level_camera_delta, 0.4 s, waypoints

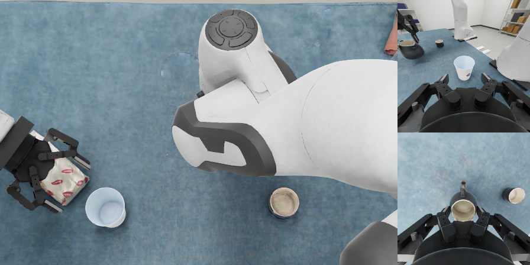R 49 905 344, 2 100 0, 49 -1 -87, 68. L -232 917 210, 74 53 -42, -49 -1 -87, 85. Camera 1006, 0 94 33, 100 0 0

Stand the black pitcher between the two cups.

R461498401500501502460 L451502552510511530501
